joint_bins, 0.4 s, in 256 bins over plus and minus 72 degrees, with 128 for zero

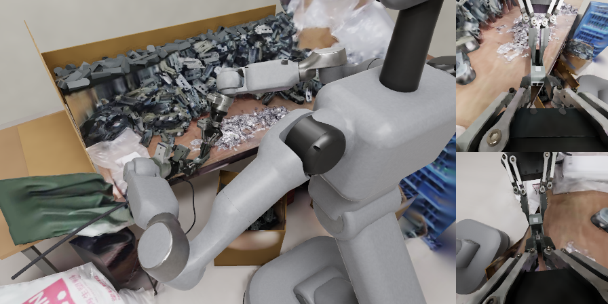R joints -170 -91 120 50 28 -12 -62, 446 259 29, -28 55 -79, 88 47 0, 11. L joints 65 -28 -18 -88 -32 1 56, 430 292 22, 37 -73 -57, -89 -46 0, 25. Camera -291 553 853, 61 -34 -71, -48 -88 0

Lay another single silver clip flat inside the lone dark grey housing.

133 142 122 153 147 106 150 35 128 128 128 128 128 128 128 50
